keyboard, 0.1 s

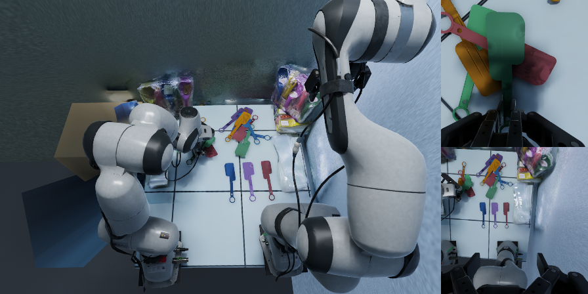R 293 569 463, 0 100 0, 100 0 7, 90. L -138 1157 590, -2 100 -1, 80 1 -60, 16. Camera 1183, -1 88 48, 100 1 0

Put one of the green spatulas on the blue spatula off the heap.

L> r4 x16
